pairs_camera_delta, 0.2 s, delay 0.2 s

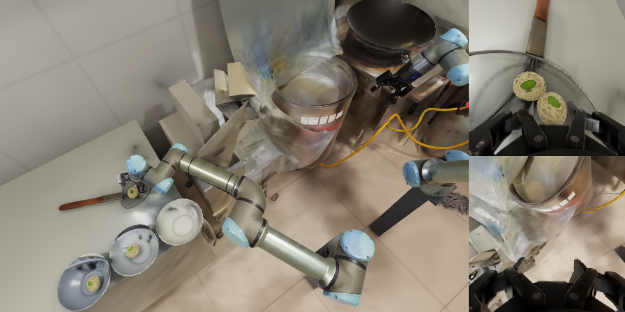R 645 -269 1119, -42 46 78, 89 36 27, 88. L -480 141 1277, -30 34 89, -28 -92 26, 65. Camera 1122, -9 -55 -83

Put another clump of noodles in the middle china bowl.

R: position x=+0 y=+0 z=+0 rotation rx=-0.1 ry=+0.0 rz=+0.0 | L: position x=-1 y=-3 z=-4 rotation rx=+0.2 ry=-0.3 rz=+0.2 grip=-1
